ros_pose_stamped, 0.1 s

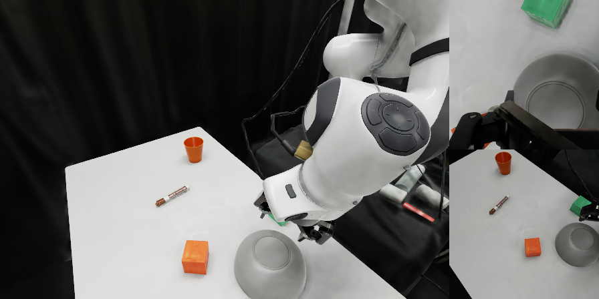R 435 145 126, -6 -35 -93, -48 83 -28, 85. Camera 705 357 554, -43 -71 -56, -85 53 -2
pose: {position: {x: 0.4352, y: 0.1449, z: 0.1257}, orientation: {x: 0.240, y: -0.953, z: 0.166, w: 0.075}}
gripper: {position: 0.0848}

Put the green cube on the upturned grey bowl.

pose: {position: {x: 0.3873, y: 0.1154, z: 0.1291}, orientation: {x: 0.183, y: -0.976, z: 0.108, w: 0.055}}
gripper: {position: 0.0843}
